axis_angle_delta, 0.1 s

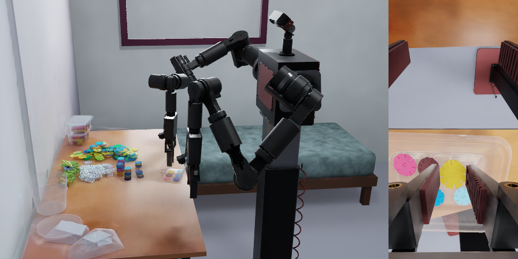R 434 2 56, 3 0 -100, -26 -97 0, 28. L 383 458 146, 4 -1 -100, 0 -100 1, 86. Camera 514 1776 855, -10 -93 -34, -99 11 0

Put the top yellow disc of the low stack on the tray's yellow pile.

right position: -0.2 0.1 -1.5; rotation: 0.34 0.13 -0.93 0.1; gripper: 2.7
left position: 0.0 0.0 0.0; rotation: 0.12 0.88 0.47 0.1
